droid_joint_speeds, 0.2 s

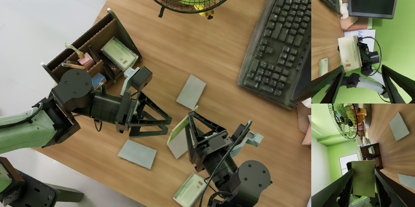R joints 2 72 17 38 -51 87, 295 -90 163, 57 80 -19, -26 -4 -97, 50. L joints -23 86 27 54 57 -88, 258 -37 201, 16 -99 -5, 5 -4 100, 85. Camera 109 -93 947, 24 11 -97, 43 -90 0

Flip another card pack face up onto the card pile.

[-0.08, 0.07, 0.00, 0.26, -0.15, 0.07, 0.55, -0.09, 0.05, 0.03, 0.04, -0.09, -0.03, 0.14]
